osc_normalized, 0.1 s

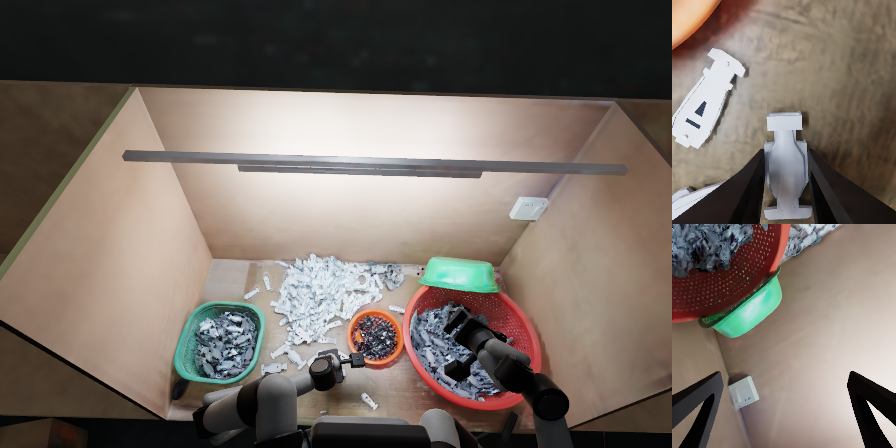R 277 -264 418, 77 1 -64, 33 85 41, 89. L 269 47 14, 3 -20 -98, -99 -17 0, 30. Camera -91 66 1234, 63 -1 -77, 1 -100 2

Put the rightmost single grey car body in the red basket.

[0.000, 0.000, 0.000, 0.000, 0.000, 0.000, -0.98, 0.000, 0.002, 0.000, -0.004, 0.000, -0.004, 1.00]
